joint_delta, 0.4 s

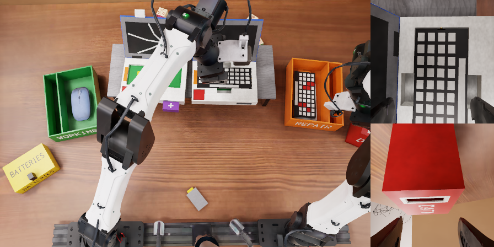R joints -20 107 77 -62 41 -83, 275 -468 122, -25 -60 -76, 90 -43 4, 50. L joints -31 136 134 -71 22 59, 420 -68 157, 4 -47 -88, -100 4 -7, 71. Camera 24 27 902, 31 1 -95, -2 -100 -2

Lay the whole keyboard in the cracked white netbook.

R506456494496514507501 L498514484505504498501
